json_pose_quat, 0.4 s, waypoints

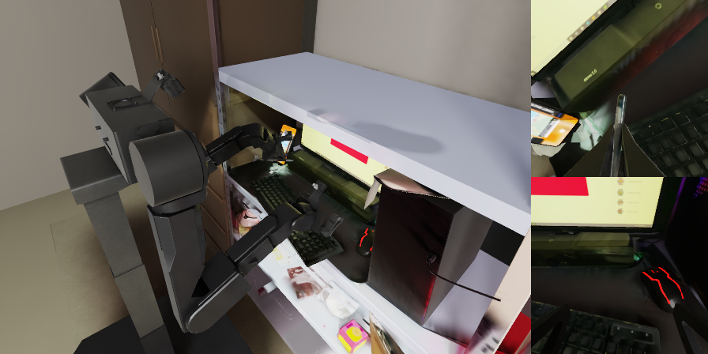R 442 -225 136, 93 1 -36, 0 -100 -2, 99. L 542 116 124, 65 -18 -74, -57 -76 -32, 7. Camera -132 -692 751, 49 67 -56, 81 -59 0
{"right": {"position": [0.442, -0.225, 0.136], "rotation": [0.007, -0.824, 0.003, -0.567], "gripper": 0.099}, "left": {"position": [0.542, 0.116, 0.124], "rotation": [0.041, -0.867, 0.346, -0.357], "gripper": 0.007}}

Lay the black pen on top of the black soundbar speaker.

{"right": {"gripper": 0.100}, "left": {"position": [0.624, 0.018, 0.120], "rotation": [-0.007, -0.752, 0.558, -0.350], "gripper": 0.000}}
